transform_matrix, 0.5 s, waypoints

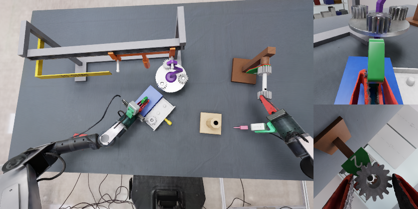R 391 -363 179, 87 24 -42, 14 70 70, 41. L 420 83 67, 72 -66 -24, -68 -74 -1, 10. Camera 304 -8 717, 15 7 -99, -2 -100 -7
right matrix: -0.467 0.143 0.873 0.391 0.667 0.705 0.241 -0.363 -0.580 0.695 -0.424 0.179; gripper: 0.041
left matrix: 0.168 -0.676 0.717 0.420 -0.165 -0.737 -0.656 0.083 0.972 -0.008 -0.235 0.067; gripper: 0.010

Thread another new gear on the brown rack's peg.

right matrix: -0.469 0.142 0.872 0.397 0.667 0.704 0.244 -0.364 -0.579 0.696 -0.425 0.179; gripper: 0.025
left matrix: 0.167 -0.677 0.717 0.420 -0.165 -0.736 -0.656 0.083 0.972 -0.009 -0.235 0.067; gripper: 0.000
